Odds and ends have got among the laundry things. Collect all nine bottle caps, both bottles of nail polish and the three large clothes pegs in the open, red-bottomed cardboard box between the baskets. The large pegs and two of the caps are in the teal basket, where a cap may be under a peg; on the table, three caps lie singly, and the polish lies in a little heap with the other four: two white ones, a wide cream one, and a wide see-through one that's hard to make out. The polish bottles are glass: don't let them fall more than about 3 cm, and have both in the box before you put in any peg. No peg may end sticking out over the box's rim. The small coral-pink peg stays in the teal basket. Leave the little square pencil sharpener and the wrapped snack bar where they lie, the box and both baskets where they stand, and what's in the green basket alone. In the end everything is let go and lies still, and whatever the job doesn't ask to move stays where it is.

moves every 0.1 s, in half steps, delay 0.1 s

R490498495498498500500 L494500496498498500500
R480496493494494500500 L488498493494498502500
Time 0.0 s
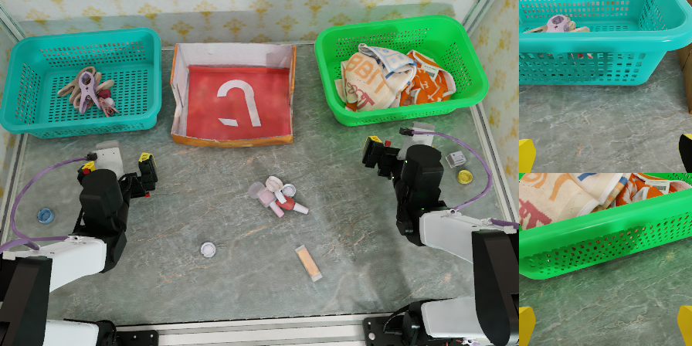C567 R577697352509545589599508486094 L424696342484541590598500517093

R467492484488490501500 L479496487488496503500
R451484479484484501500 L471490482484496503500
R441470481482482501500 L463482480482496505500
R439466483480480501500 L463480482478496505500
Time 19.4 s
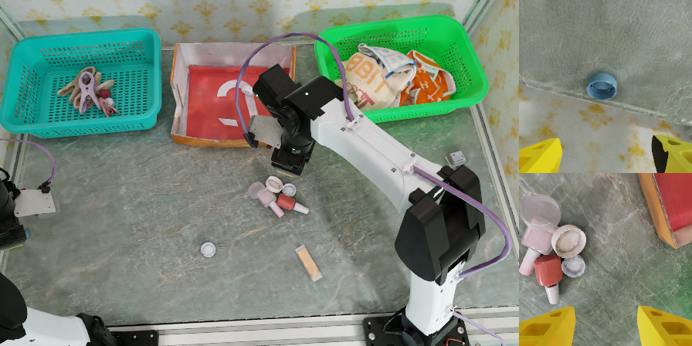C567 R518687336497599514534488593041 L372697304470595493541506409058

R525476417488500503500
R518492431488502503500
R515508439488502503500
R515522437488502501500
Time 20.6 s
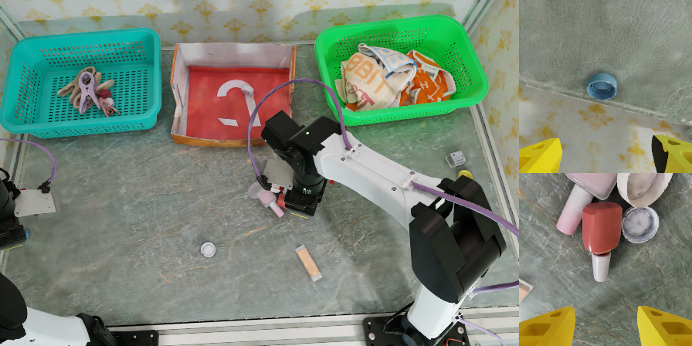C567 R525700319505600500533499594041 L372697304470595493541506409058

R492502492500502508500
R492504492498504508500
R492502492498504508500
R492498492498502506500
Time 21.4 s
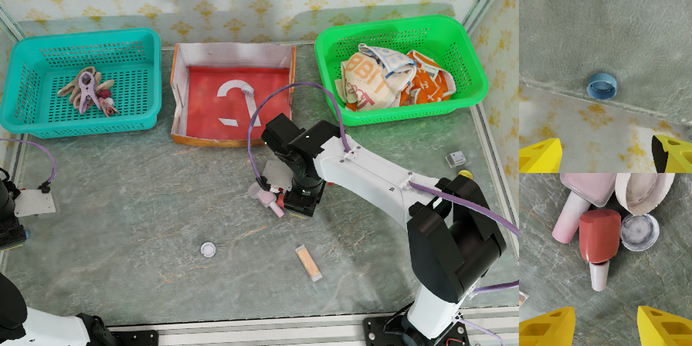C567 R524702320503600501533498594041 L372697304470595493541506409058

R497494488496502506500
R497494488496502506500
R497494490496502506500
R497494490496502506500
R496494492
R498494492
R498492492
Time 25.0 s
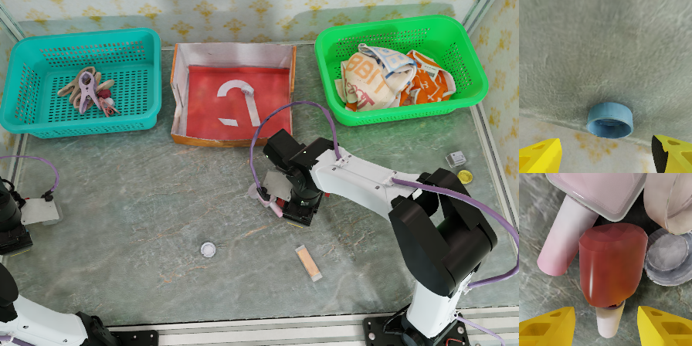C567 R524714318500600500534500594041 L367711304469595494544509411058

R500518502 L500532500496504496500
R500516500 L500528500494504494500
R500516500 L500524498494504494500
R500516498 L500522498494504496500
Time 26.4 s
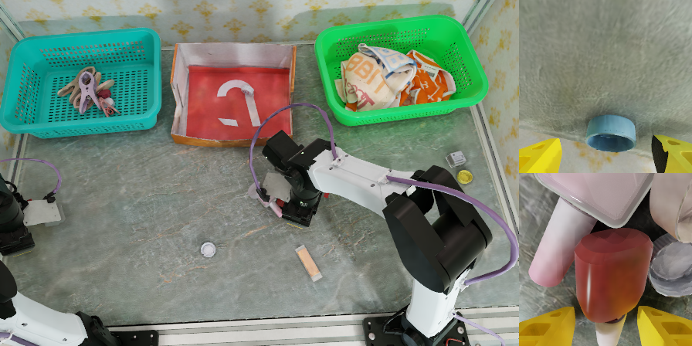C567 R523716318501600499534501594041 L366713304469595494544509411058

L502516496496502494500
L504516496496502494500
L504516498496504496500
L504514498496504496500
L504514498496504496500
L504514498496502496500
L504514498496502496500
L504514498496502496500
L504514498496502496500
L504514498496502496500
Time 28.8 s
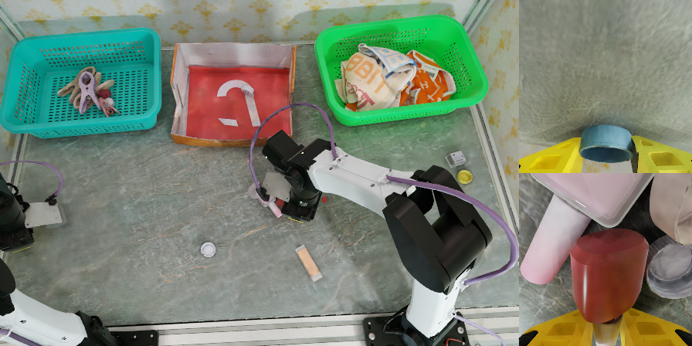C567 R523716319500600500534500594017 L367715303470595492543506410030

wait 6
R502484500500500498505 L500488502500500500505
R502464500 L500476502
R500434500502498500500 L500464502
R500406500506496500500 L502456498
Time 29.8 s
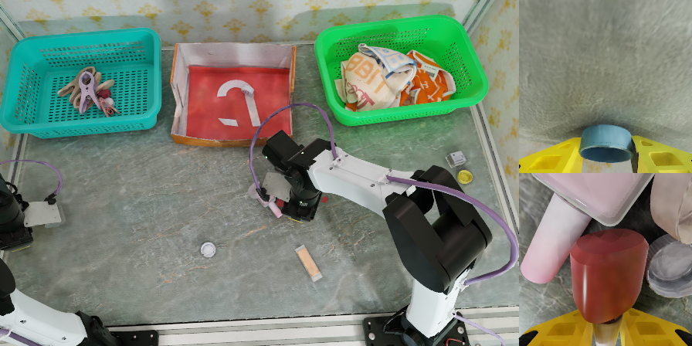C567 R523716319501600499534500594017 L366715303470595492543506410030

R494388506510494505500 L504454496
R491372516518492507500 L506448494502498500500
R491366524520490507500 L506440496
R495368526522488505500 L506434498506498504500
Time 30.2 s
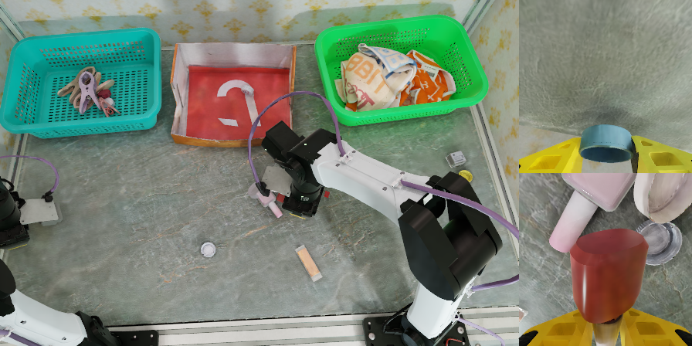C567 R523706319501600500534499594017 L366711304471595491543504410030

R494380544522488503500 L508434500508498504500
R493392558524490503500 L510436499506496504500
R490402572526490503500 L508436496506496502500
R492418580526492499500 L508436498506496502500
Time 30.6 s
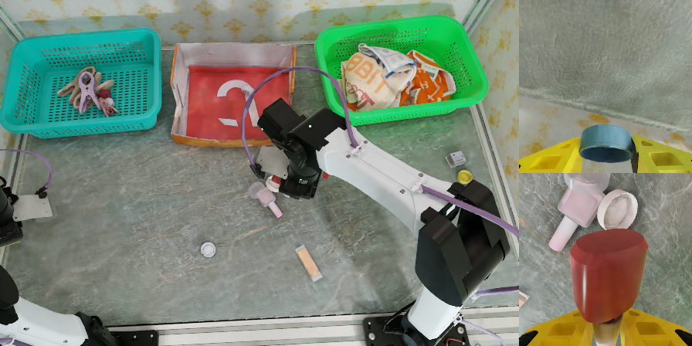C567 R520692326498599510531491595017 L366705304470595492543506410030

R495436588524492497500 L510436499508496504500
R497448592522494495500 L512438497508494504500
R502460568518494495500 L512448497506494502500
R500456570522494497500 L512448499506496502500
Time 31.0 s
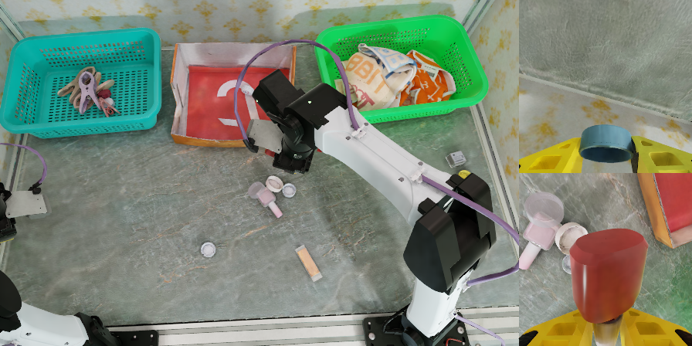C567 R517685338496598520530482594017 L366699304470595493543507410030

R496452578524492497500 L512446501508496504500
R491446598530492500500 L514442501508496504500
R496454582526494499500 L514446501508496504500
R498456582528494498500 L512444501508494504500
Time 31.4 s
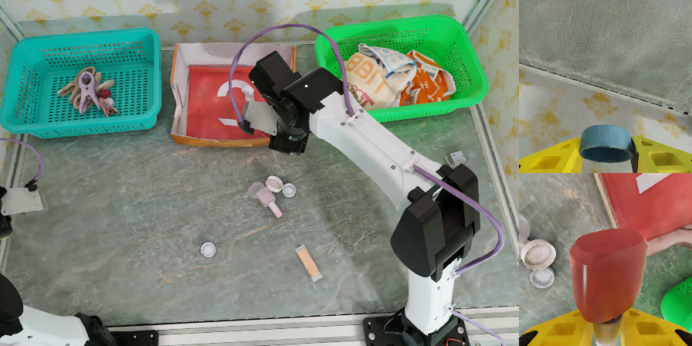C567 R515682347497596528528474593017 L367694304469595493543508410030

R491454590532494498500 L514446499508494504500
R484448609540494500500 L514440499508494504500
R489452592534496502500 L512446499508496504500
R489450598538496502500 L514446501508496504500
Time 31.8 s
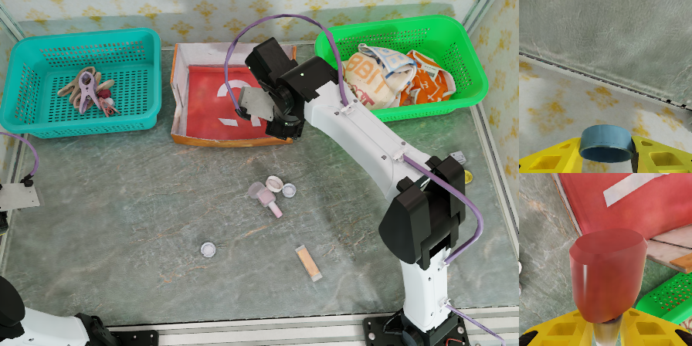C567 R513680357498593536525466591017 L367690304469595494544509411030

R486446605542496502500 L516446499508496504500
R481444619548494503500 L518440501510496505500
R487448599542496502500 L516446501510496505500
R486448603544498502500 L520448503510498505500
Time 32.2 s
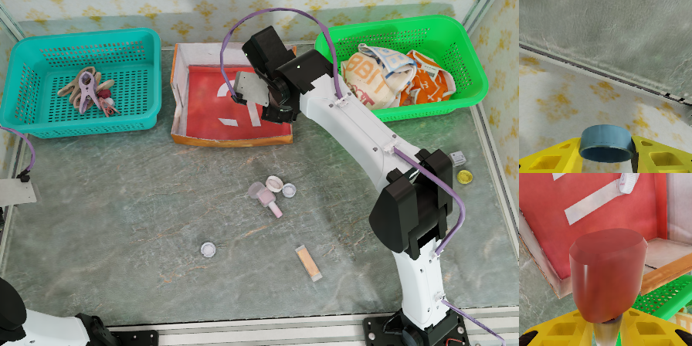C567 R511679368498588547523455586017 L368685305468595495544510411030

R484444609546498503500 L524450505510500505500
R479442625552498503500 L528448510510502505500
R488444604544500502500 L522452507510500505500
R490448604544500502500 L526452509510500505500
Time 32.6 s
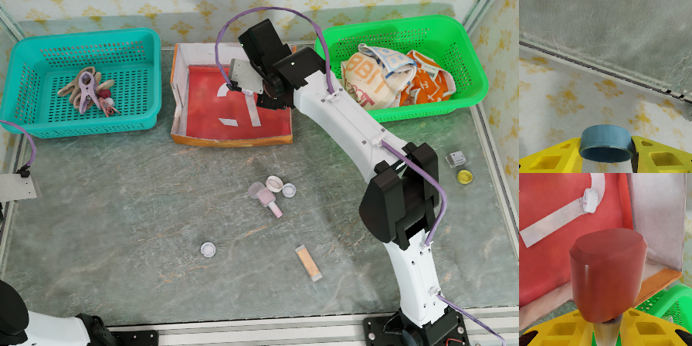C567 R508680379498582558521444580017 L370682306467595497542512410030

R488448610544500500500 L529456512510502505500
R483448619548500501500 L533454516510502505500
R486470615546502499500 L537452520512504505500
R492488606542502496500 L539450522514506507500
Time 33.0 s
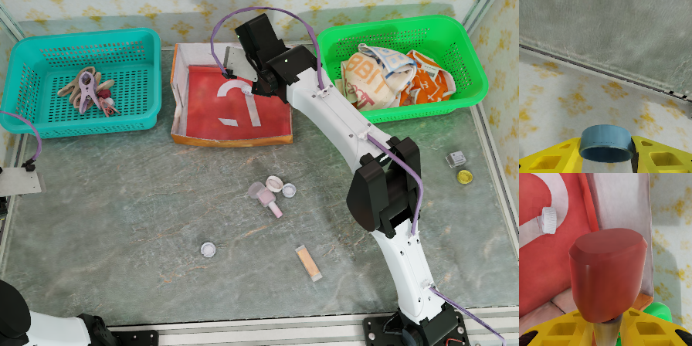C567 R505681391498574567519434573017 L373679309467594500539513409030

R495482586536502498500 L533456516512504505500
R498490568534502498500 L537458518514504505500
R503496552534502496500 L539456522514504505500
R504512542528502494500 L541458524514506505500
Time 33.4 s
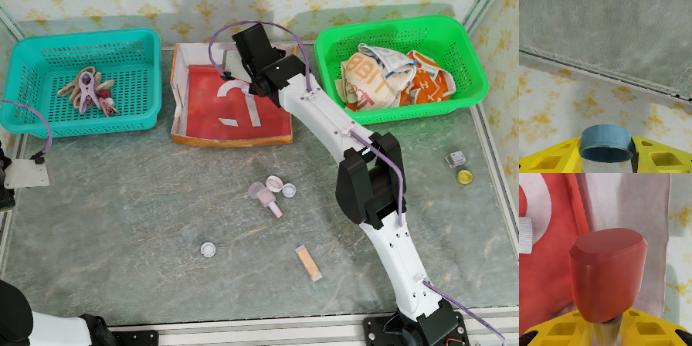C567 R504691399501569572516429568017 L378676313466594503534515407030

R504524534521500489500 L539458524514506505500
R500518536519500489500 L533462520514504505500
R498508534516500493500 L525466511512500505500
R501528526509500488500 L527466514514502503500
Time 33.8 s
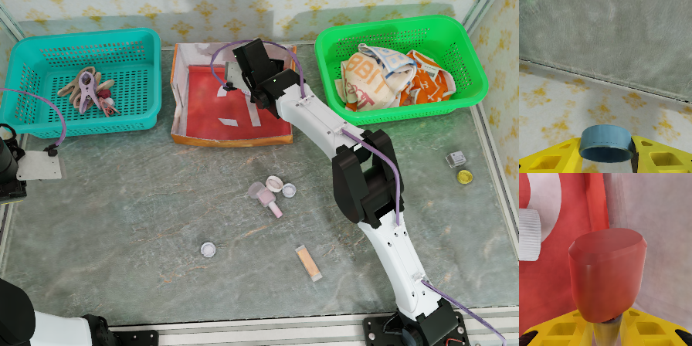C567 R505699400504568573511427567017 L383674317466594507528518406030

R501538524503500486500 L531464518514504503500
R499528524503500488500 L531464520514504505500
R501524518501498490500 L537464526516504503500
R508536504495498488500 L540466530516506503500
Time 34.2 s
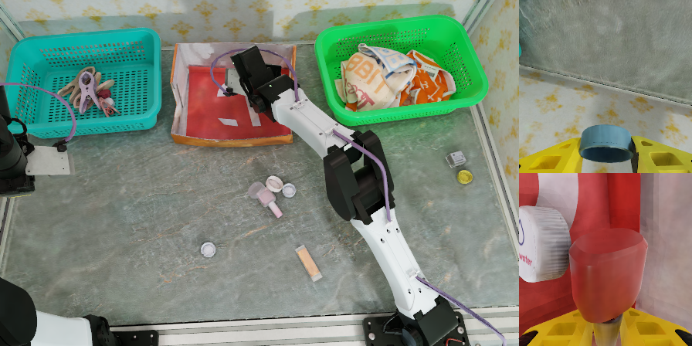C567 R505707402507568573509426567017 L386673320466593510524519405030

R510532501493498488500 L544466534518506503500
R506522502494498492500 L546468539518506503500
R503498510 L544470540518506501500
R502496508 L542472544518506501500
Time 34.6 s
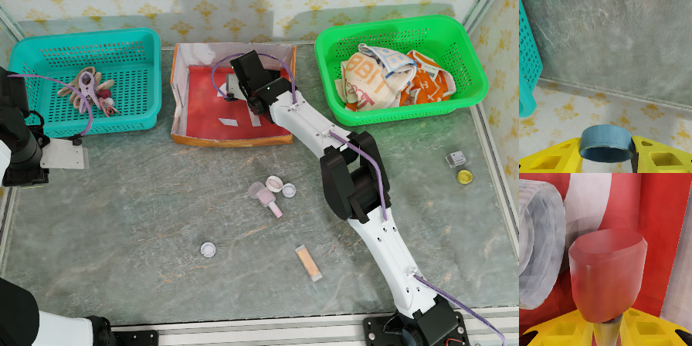C567 R506712402510570571506429570017 L393672325467593516518522404030

R502498508502498496514 L542476546518506501500
R500496508502498496513 L545482551518506501500
R499478510506498498509 L545486551518506499500
R500464506508496500500 L545484555520504499500
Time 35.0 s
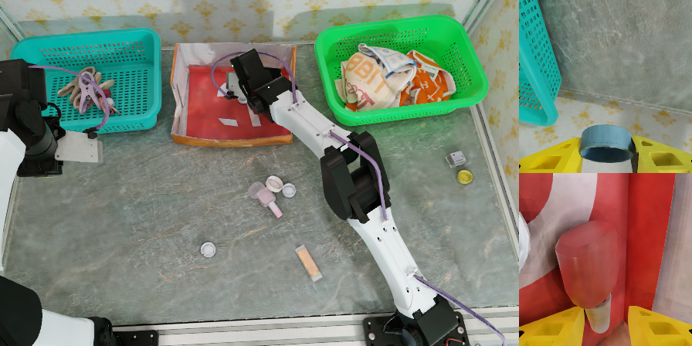C567 R506711403510569572506427568029 L401670330468592521511526404030

R500434508514498509500 L539482554522502499500
R498406508519500515500 L535480552522502499500
R497380510523502519500 L531480550520500499500
R491350514521504525500 L533480552520500497500
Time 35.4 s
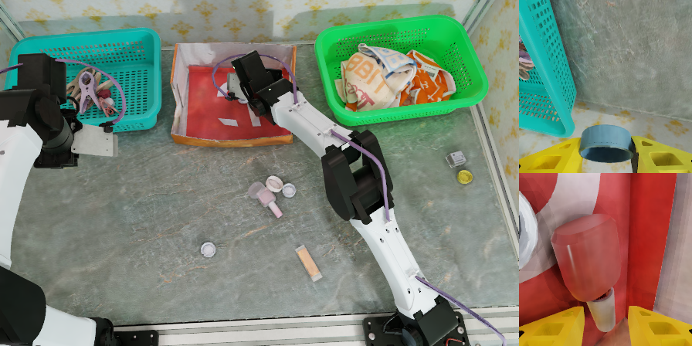C567 R507711401510568572507427568029 L407670335470592525506528404030

R487352521523504525500 L524482543518500497500
R487332523522506529500 L528484542520500497500
R489350519521504525500 L520482533518498499500
R489354515519504525500 L522482535518498499500
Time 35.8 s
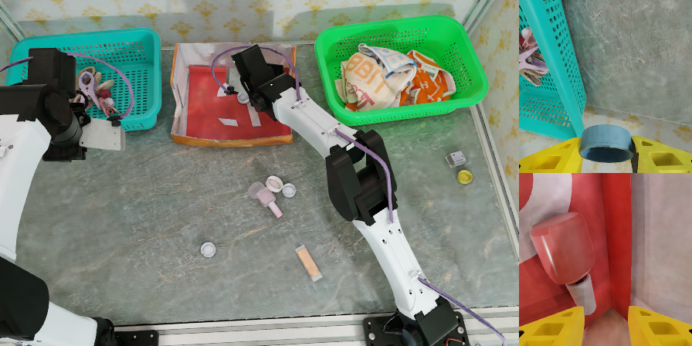C567 R506704402508568573511426567029 L410670339471591528504531405030

R494348496511504527500 L526484541518500497500
R495336478506506528500 L531482548520500497500
R497346482509504527500 L528482544520500497500
R497348482511504525500 L526480539518500497500
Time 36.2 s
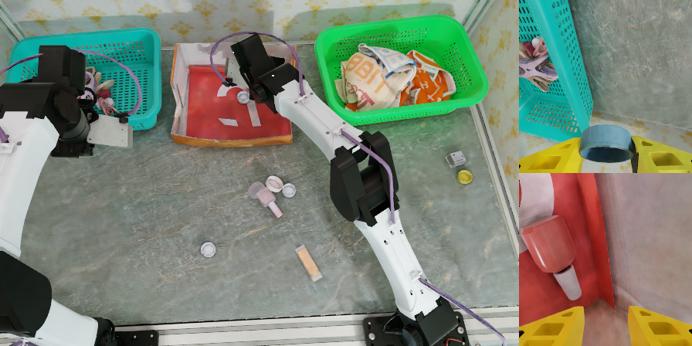C567 R506697400506570571517429568029 L413670342472591530502532405030

R498360466507504524500 L524480539518498497500
R499368444499506526500 L528480544520498495500
R500368426494508528500 L534482546520500495500
R496380434497506526500 L530482540518500495500
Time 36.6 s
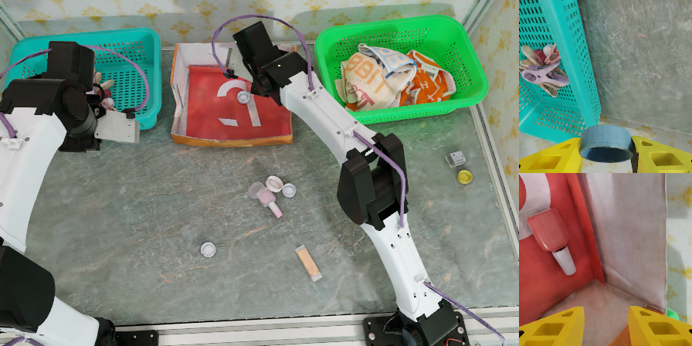C567 R507687395505573568524433570029 L416670344472590533501534406030

R494396426493506524500 L530482542520500495500
R497414418487506523500 L532482544520500495500
R501422406481508521500 L536482546520500495500
R500422420485506519500 L532482544518498495500
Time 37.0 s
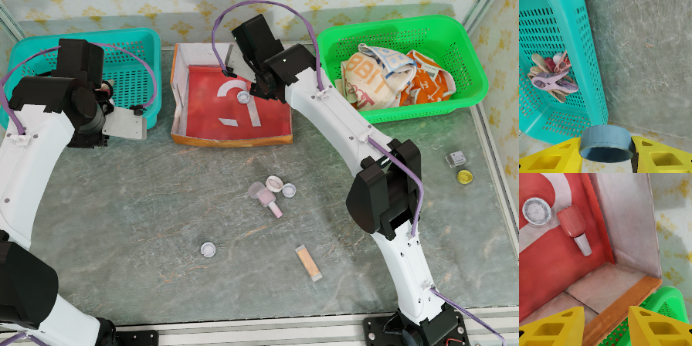C567 R507679385502578562531440574029 L420671347474590535499536407030

R500418418487508521500 L532480544520498495500
R501418412485510521500 L532480544520498493500
R503418400481510521500 L536480546520500493500
R502422418487508519500 L530480542520498495500
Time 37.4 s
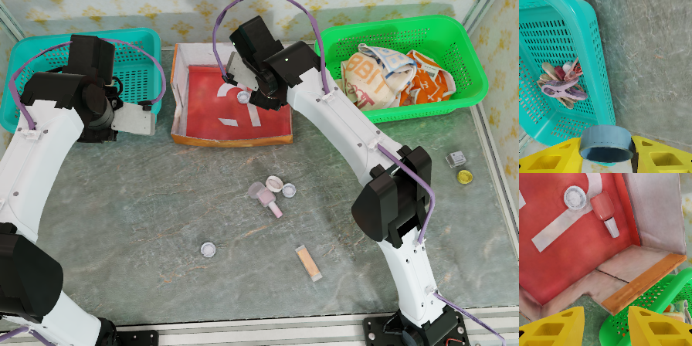C567 R508676373501585553537451579029 L423671351475589537498538408030

R503426414485510519500 L534482544520498493500
R505432408485512517500 L536482546520498493500
R506436396481512517500 L541480550522500493500
R505438410485510515500 L538480546520500493500
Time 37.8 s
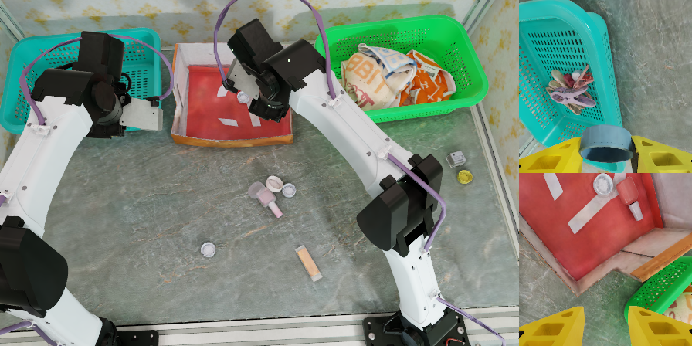C567 R508672364500589545543460581029 L426672354476589539497540408030

R507438410485510517500 L547480555523500491500
R509444406485512515500 L556482567525500489500
R510448394481512515500 L568484576529502488500
R505446410487510515500 L561484565527500487500
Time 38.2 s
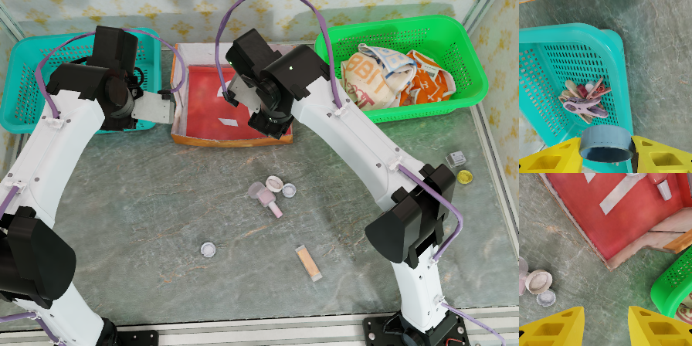C567 R508670350499594534549471582029 L432672360479587544495544410030

R505452408487510515500 L562484568527500487500
R509458406487512513500 L568480576529500486500
R510464396483512513500 L577482584531500484500
R507460414489510513500 L568482572529500486500
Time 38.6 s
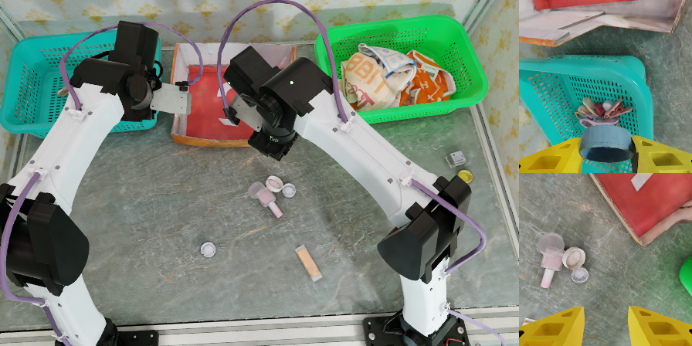C567 R509669337499597525553479582029 L441674367482585549494549413030

R506472422489510513500 L570484570529500484500
R506486428489510511500 L572482574531498484500
R506498424487510511500 L579482584533500482500
R499490442493508512500 L570480574529498484500
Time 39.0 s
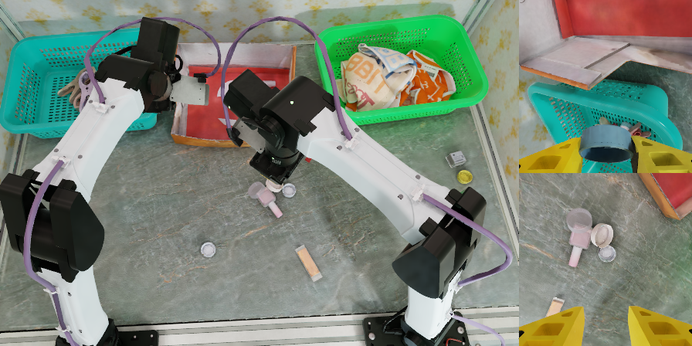C567 R510671326500598517557486581029 L448676374486583554494554416030

R494500466495512514500 L568482572529498482500
R491514485497516516500 L572482574529498480500
R490534491495518514500 L580484582531500480500
R488520495497516514500 L572484570527500481500
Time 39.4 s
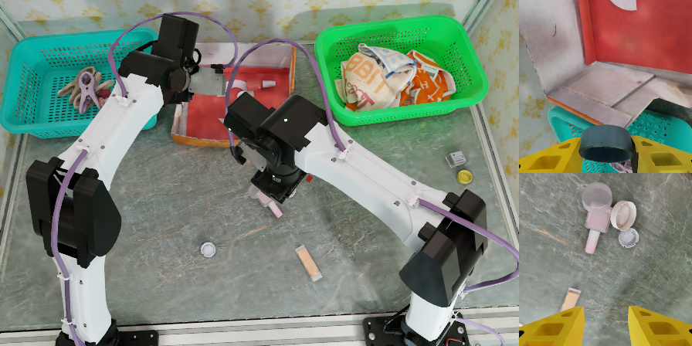C567 R512679318503600508561492579029 L458679384490579560495560420030

R484514503501514514500 L574488568527500481500
R484520507499514514500 L574488568527498479500
R488532505497514510500 L580488576529498478500
R488536505496514508500 L584500577527500477500
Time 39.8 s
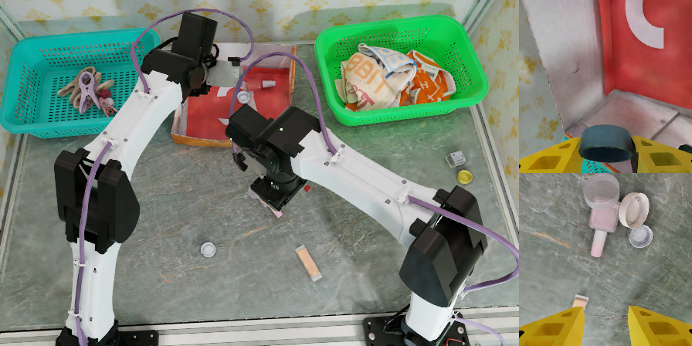C567 R512685317503600505566494575029 L465682391494576564496564423030

R487538509496514508500 L584508575523500477500
R487532509496512508500 L571504562521498479500
R489526509496510506500 L552522543515496483500
R489518511498510508500 L535540524509494484500
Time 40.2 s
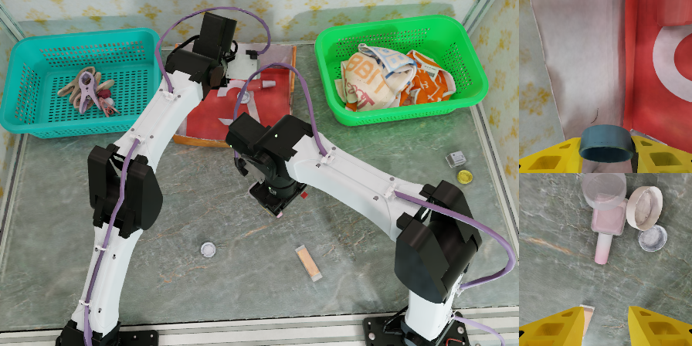C567 R511693316503600502570497572029 L476688401499572569499569428030

R491518510498510506500 L529556522507494486500
R496512508498508506500 L527546522507494486500
R496512508500506506500 L525558517503494488500
R496510508500506506500 L523558513503494488500
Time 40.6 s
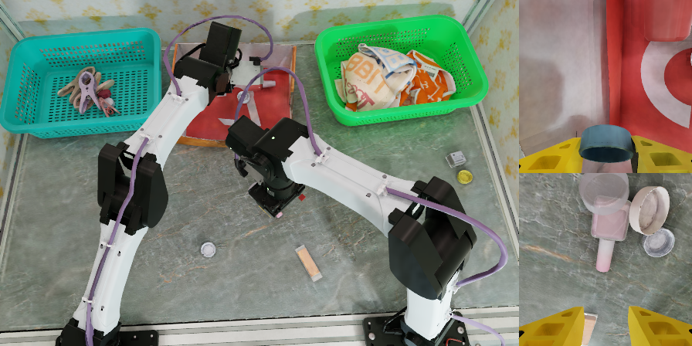C567 R511696316503600500572497570029 L477697402499574568501568426030

R495508510500506506500 L523550513505496488500
R493506510500504506500 L523540515507496488500
R495504510500504506500 L523528515507496488500
R496506508500504504500 L521526513507496490500
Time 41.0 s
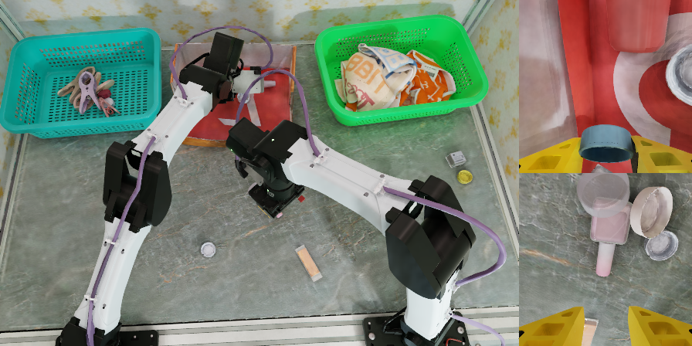C567 R511698316503600500572498569029 L477705402498576565502565424030

R496506508500504504500 L519522511507496490500
R496506508 L521514513507496490500
R498506506 L521514513507496490500
R498504508 L519516511506498492500
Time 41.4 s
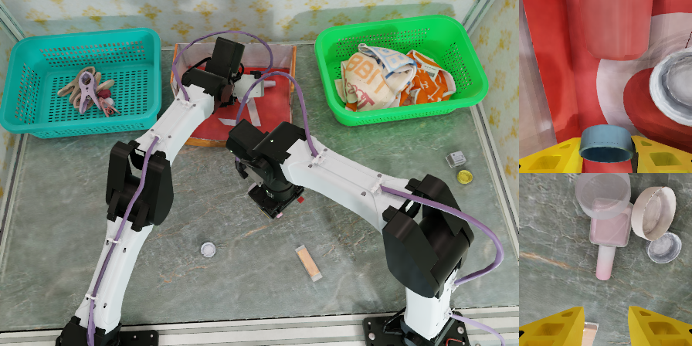C567 R511699316503600500573498569029 L477710402498577563503563423030

R498508508 L521504513509498490500
R496510508 L519502513509498490500
R496512508 L521502513509498490500
R496508508 L521502511509498490500
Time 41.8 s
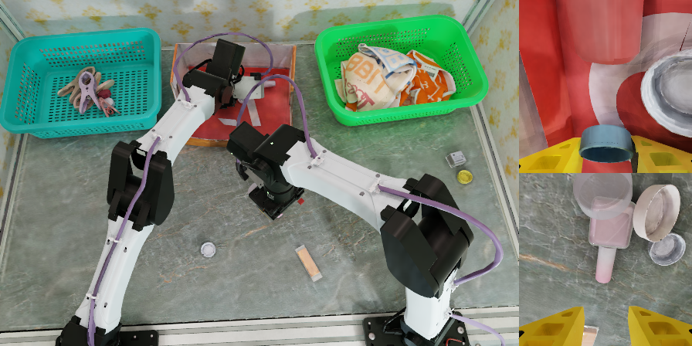C567 R511701316503600500573498569029 L477711402498578563503563422030

R495502510500502506500 L519502511509498490500
R496498508500502506500 L519502513509498490500
R496496508 L519502511508498492500
R496496508 L519502511506498492500
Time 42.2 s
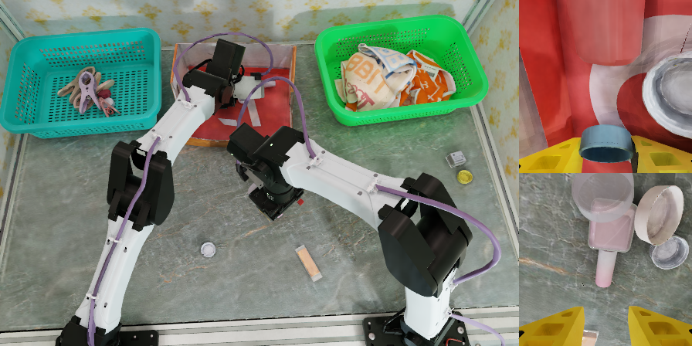C567 R511702316503600500573498568029 L477711402498578563503563422030

R498496508 L519502511506498492500
R498496508 L519502511508498492500
R498496508 L517502511506498492500
R496496506 L518502509506498492500
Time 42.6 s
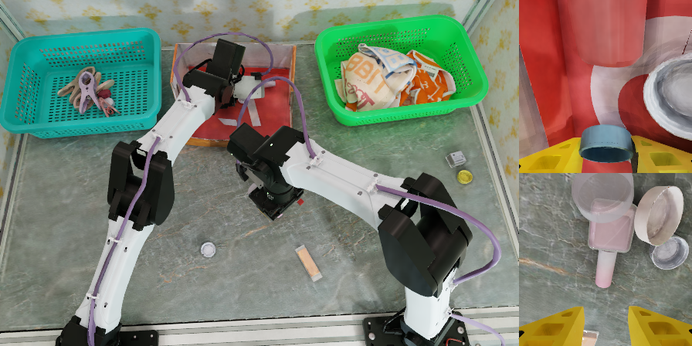C567 R511702316503600500573498568029 L478711402498577563503563423030

R496496506 L518502509506498492500
R496496506 L518502509506498492500
R498496506 L518502509506498492500
R498496506 L518502509506498492500
R498496506 L518502509506498492500
R496496506 L516502507506498494500
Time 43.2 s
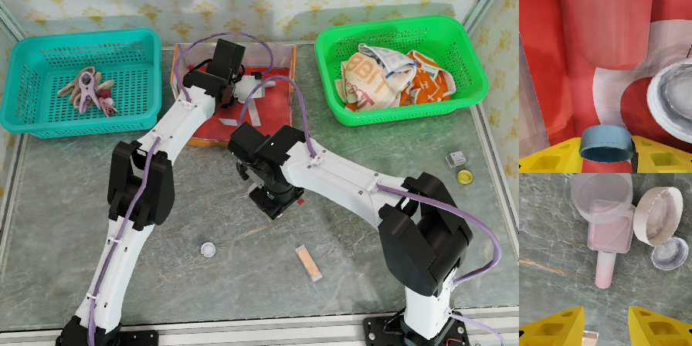C567 R511702317502600500573498568029 L478711402499577564504564423030

R496496506 L512502505
R496496504 L508502502
R496496504 L506502500
R496496504 L504502500
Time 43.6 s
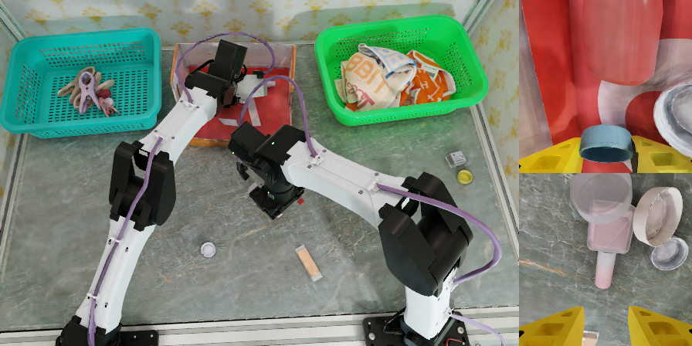C567 R511702317502600499573499568029 L479711403500576565505565424030

R496496504 L504502500
R498496504 L504504500
R498496504 L504502500
R498496504 L504502500
R498496504 L504502500
R498496504 L502504500
R498496504 L504502500500500500514
R498496504 L504504500500500500513
R498496504 L502504498500500500509
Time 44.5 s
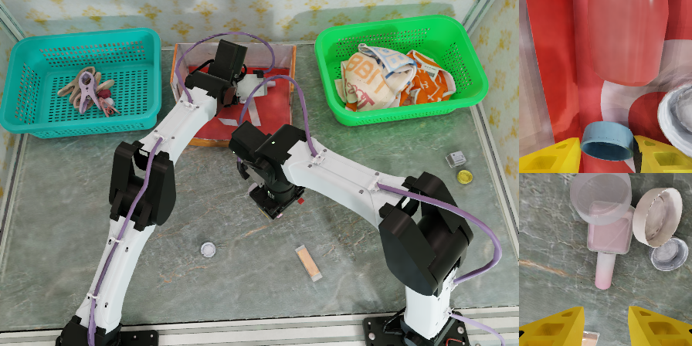C567 R511702317502600499574499568029 L479710404500575566506566425038

R496496502 L502510494
R496496502 L502510494
R496496502 L502510494
R496496502 L502492492500500498500
R496496502 L504472492504500498500
R496496502 L503434482504498492500
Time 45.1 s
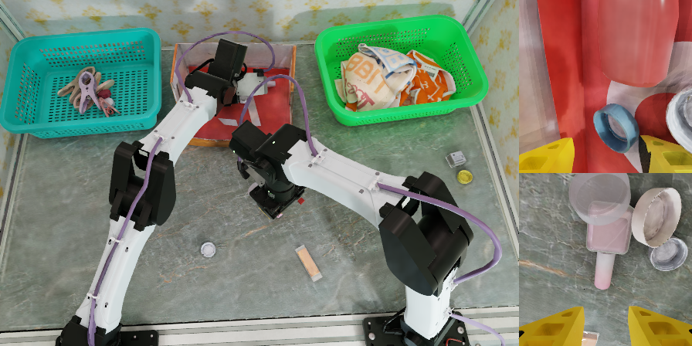C567 R511702317502600499574500567029 L480710404500574567506567426042

R496496502 L504394472505494486500
R496496502 L504352462503488478500
R496496502 L504354472505490480500
R496496502 L502326470507486474500
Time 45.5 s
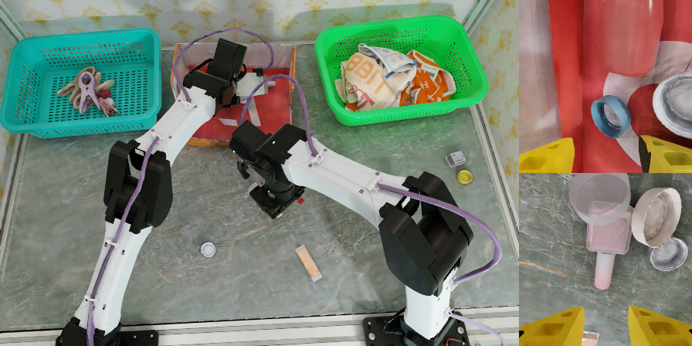C567 R511702317502600499574500567029 L480705401501575566511565425042

R498496502 L499358478507488480500
R498498502 L492346469503484476500
R498498502 L488330463502478472500
R498498502 L488346467501482476500
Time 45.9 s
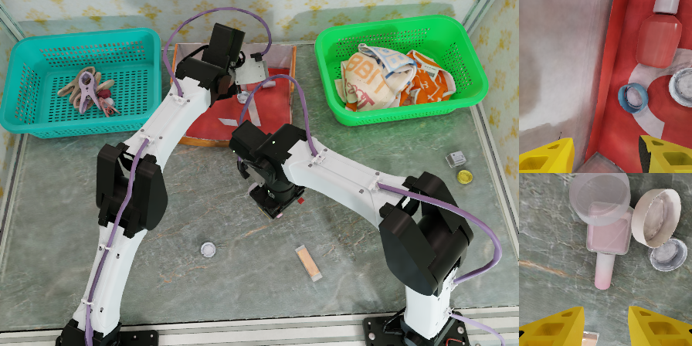C567 R511702317501600499574500567029 L480693399504576565522563426042

R498498502 L458348464502476472500
L428366458498468472500
L404388457494462470500
L386402466496456470500
